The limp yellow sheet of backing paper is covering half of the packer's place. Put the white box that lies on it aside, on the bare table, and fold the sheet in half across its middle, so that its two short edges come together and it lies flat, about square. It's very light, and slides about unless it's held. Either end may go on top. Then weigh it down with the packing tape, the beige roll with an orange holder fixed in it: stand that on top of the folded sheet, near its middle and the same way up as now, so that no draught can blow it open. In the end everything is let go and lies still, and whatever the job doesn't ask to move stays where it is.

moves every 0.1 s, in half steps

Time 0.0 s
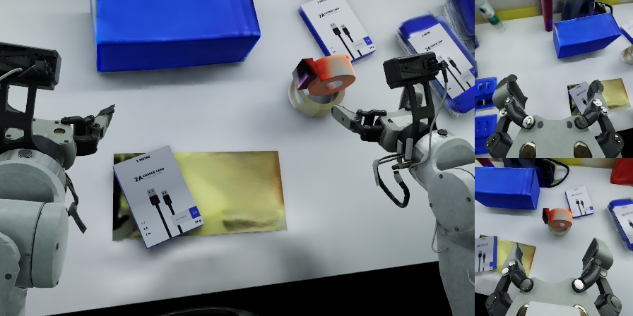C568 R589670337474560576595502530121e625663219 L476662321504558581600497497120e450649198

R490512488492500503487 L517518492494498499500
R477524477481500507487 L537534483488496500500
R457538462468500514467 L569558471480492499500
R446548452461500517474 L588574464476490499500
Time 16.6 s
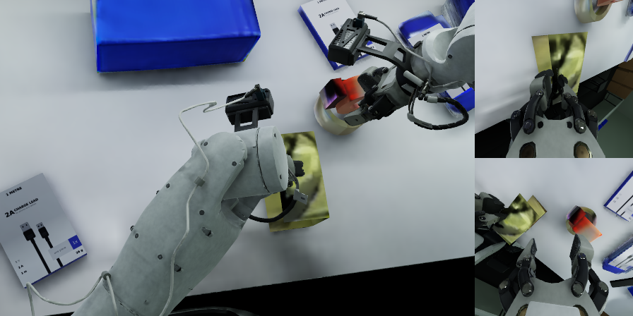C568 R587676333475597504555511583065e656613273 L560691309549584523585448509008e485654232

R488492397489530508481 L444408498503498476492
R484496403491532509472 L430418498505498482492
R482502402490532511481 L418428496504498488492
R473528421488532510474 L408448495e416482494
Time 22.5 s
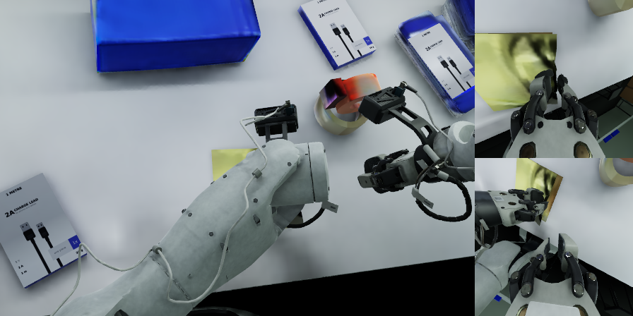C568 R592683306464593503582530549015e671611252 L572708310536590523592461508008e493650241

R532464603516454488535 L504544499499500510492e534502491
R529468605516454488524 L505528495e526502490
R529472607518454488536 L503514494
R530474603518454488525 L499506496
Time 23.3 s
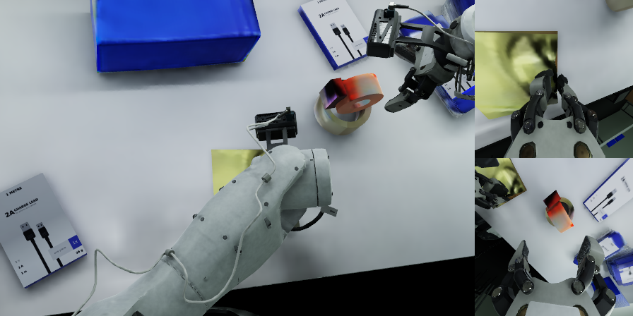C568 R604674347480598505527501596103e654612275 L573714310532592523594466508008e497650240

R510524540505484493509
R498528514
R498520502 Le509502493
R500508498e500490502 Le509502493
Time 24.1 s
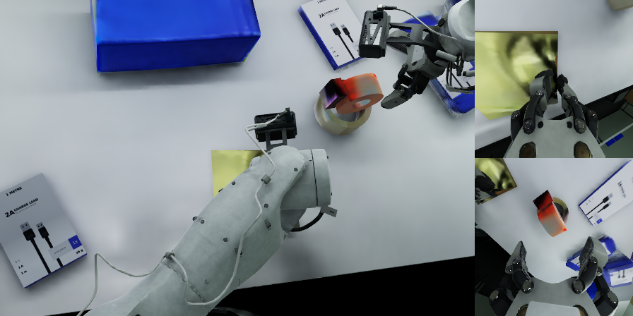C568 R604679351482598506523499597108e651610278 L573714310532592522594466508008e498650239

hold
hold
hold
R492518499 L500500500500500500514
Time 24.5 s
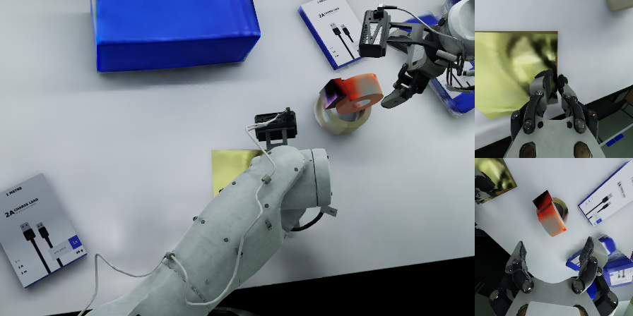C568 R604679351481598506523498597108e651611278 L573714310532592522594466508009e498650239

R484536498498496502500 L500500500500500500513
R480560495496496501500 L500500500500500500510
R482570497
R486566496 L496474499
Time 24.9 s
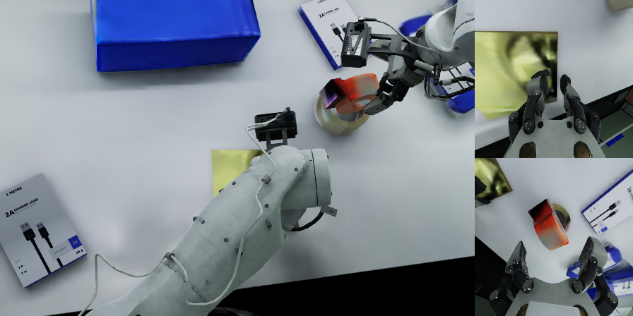C568 R600690352481598505522499598108e648614279 L573713310532592522593466509019e497651239

R488554496e483510508 L492446501
R492536497e489502507 L444440498
R498522500 L398448494e416516478
R498508502500498498460 L368470489e405518460
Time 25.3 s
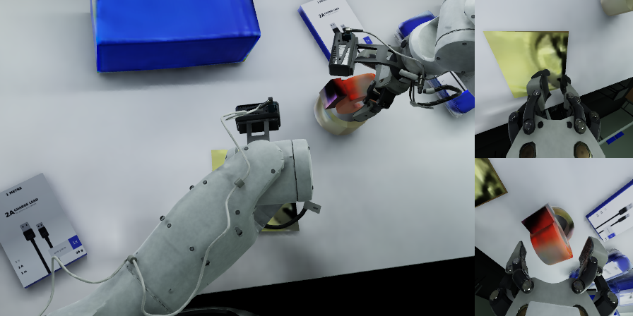C568 R599696352481598505522500598102e645615280 L559703308532592522594466508019e485652237

R498504498500498500460 L371480482
R498502498500498500460 L367486481
R500502498500500500460 L367484481
R498502498500500500462 L366484479
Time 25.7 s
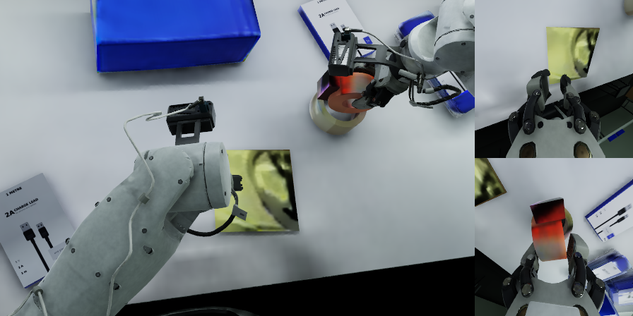C568 R599696352481598505522499598048e645615280 L533699304532592522593465508019e466652228

R499504496498500500474 L365484481
R501502496498500500484 L379488483
R501502496500498500484e501488504 L391490485
R500502498500498500484e501488504 L425492487e438468479
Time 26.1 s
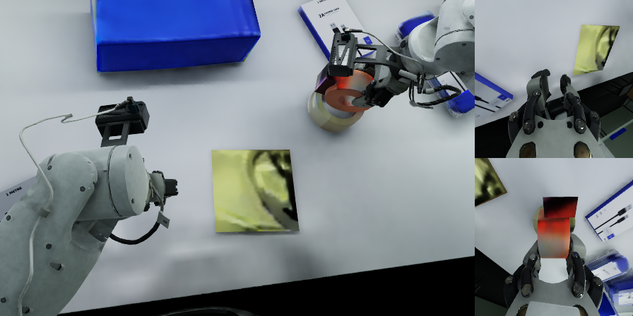C568 R599696352481598505521499598044e645615280 L512697301533592522593465508019e453649219

L450496493e449468493
L476498501
L492498503
hold
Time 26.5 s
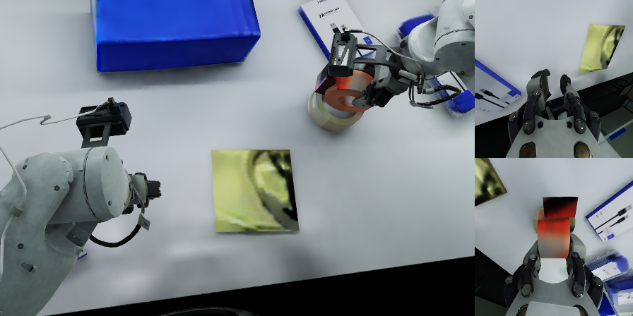C568 R599696352481598505521499598044e645614281 L506697300532592522593466509019e446645217

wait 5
R497488495
R493474491
R470462469
R448454454
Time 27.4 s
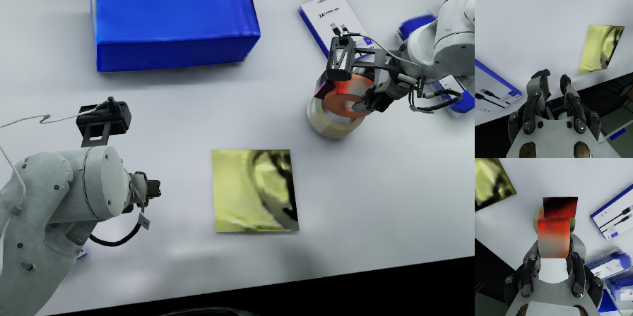C568 R596693346482598504522500598044e648613279 L505696300532592522594466508019e446645218

R425468431
R417480419
R412490411
R414492409
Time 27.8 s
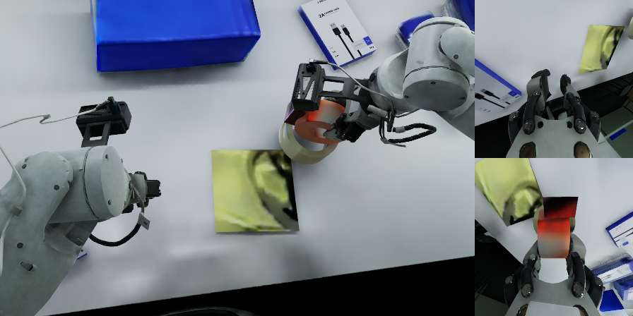C568 R579689330482598505523500597044e650614278 L505696300532592522594466508019e446645218

R414494409
R412494409
R419502418
R430512427
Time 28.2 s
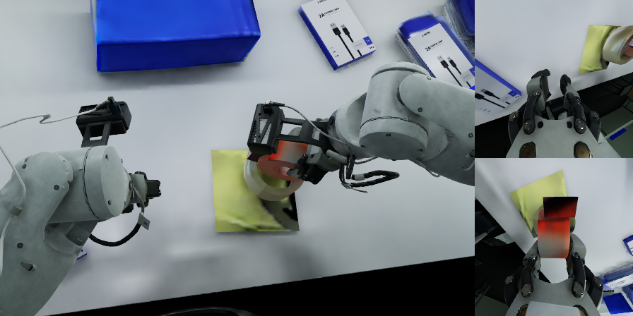C568 R563690312481598505522500597044e646617279 L505696300532592522594466508019e446645218

R460524456
R482532481e489498508
R496522499e495490507
R499508504
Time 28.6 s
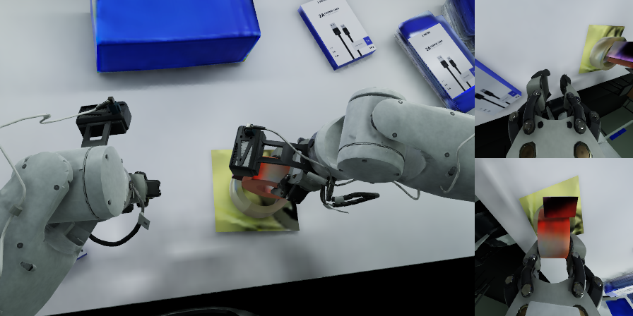C568 R560695308481598504521500598044e644618280 L505696300532592522594466508019e446645218

R499502506
R499500506
R499500506
R499500504
R499500504
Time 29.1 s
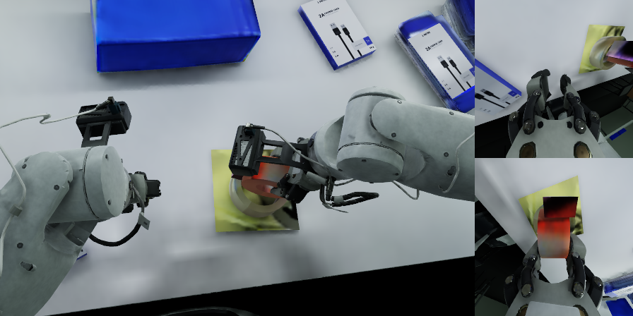C568 R559695308481598504521500598044e644618280 L505696300532592522594466508019e446645218

hold
hold
hold
R499498504500502500537
R499498504500502500537
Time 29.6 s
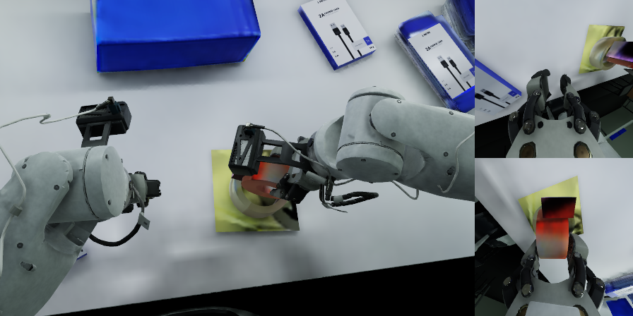C568 R559695308481598504521500598061e644618280 L505696300532592522594466508019e446645218

R499498504502500500528
R500500502502500500508
hold
hold
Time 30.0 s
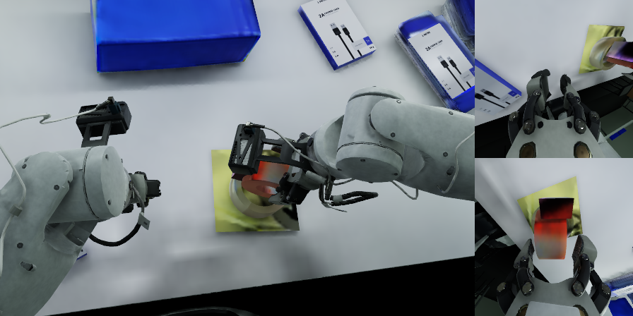C568 R559695308481598505521499598079e644617280 L505696300532592522594466508019e446645218

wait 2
R504480499
R508460499
R510428501
R514404500
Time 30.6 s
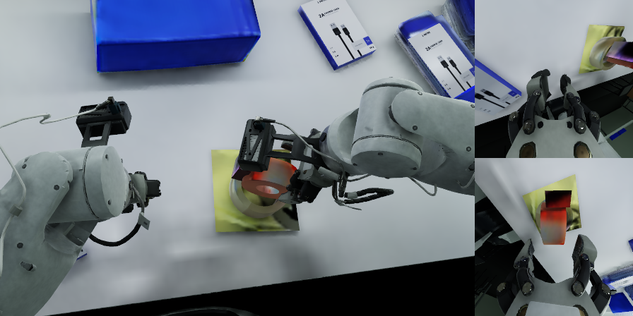C568 R562685307482598504521500598079e646613280 L505696300532592522594466508019e446645218

R514386504
R514382504e522436503
R507408505e516438504
R509438507
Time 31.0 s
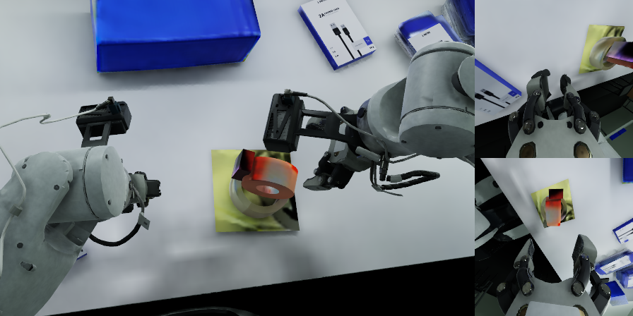C568 R564665307481598504522500598079e650603280 L505696300532592522594466508019e446645218

R506474503
R502492502
hold
hold
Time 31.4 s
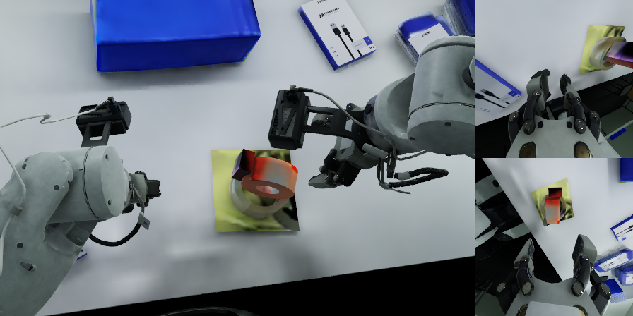C568 R564663307481598505522499598079e651602280 L505696300532592522594466508019e446645218

hold
hold
hold
hold
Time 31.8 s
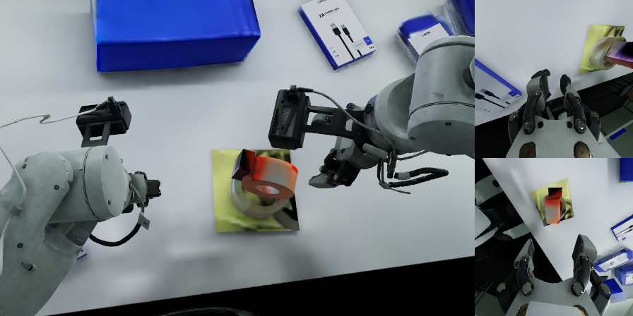C568 R564663307481598505522499598079e651602280 L505696300532592522594466508019e446645218

hold
hold
hold
hold
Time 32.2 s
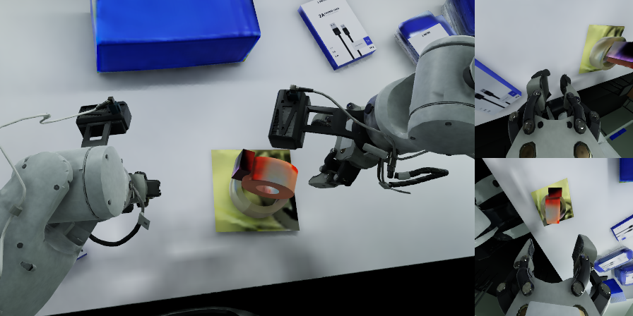C568 R564663307481598505522499598079e651602280 L505696300532592522594466508019e446645218

hold
hold
hold
hold
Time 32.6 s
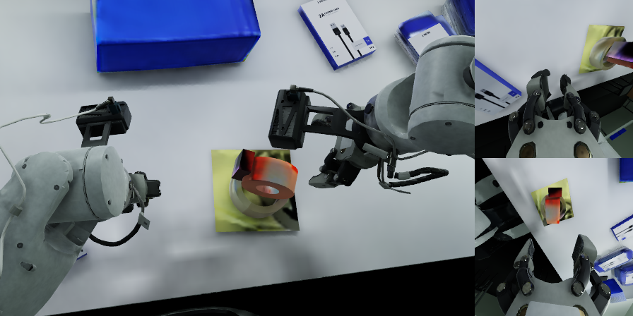C568 R564663307481598505522499598079e651602280 L505696300532592522594466508019e446645218

done
